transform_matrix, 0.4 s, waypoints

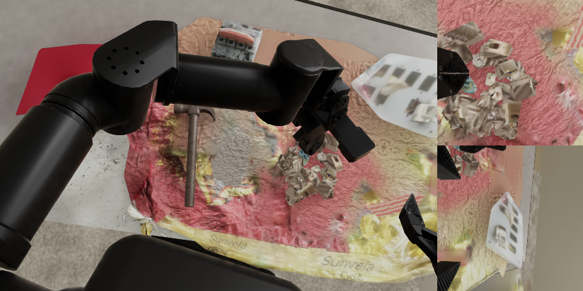R 380 -342 186, 80 20 -57, 25 -97 1, 103. L 431 -118 34, -15 -19 -97, -79 61 0, 0. Camera 150 -1 859, 24 10 -97, 37 -93 0
right matrix: 0.551 0.246 0.797 0.380 0.147 -0.969 0.198 -0.342 0.821 0.008 -0.570 0.186; gripper: 0.103
left matrix: -0.596 -0.789 -0.148 0.431 -0.765 0.614 -0.192 -0.118 0.243 -0.001 -0.970 0.034; gripper: 0.000

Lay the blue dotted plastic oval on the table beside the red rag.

left matrix: -0.883 -0.464 -0.072 0.417 -0.461 0.886 -0.059 -0.119 0.091 -0.019 -0.996 0.032
